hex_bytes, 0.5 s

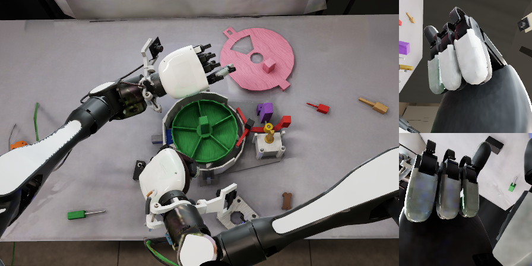R -61 727 134, -9 100 -1, 44 3 -90, 39, tips 32 102 74, 36 41 79, 25 72 2, 41 69 -11, 56 66 -23. L 4 720 394, 64 77 6, 77 -64 7, 74, tips 24 -124 76, 30 -27 86, 11 -76 7, 25 -76 -5, 41 -76 -18. Camera 856, -3 94 33, 100 3 0

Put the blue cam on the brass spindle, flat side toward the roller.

75485C9CD7D89417A1856800800800800800800800800800800800800800800800800800800800800800285800800800800800800800800800800800800800800800
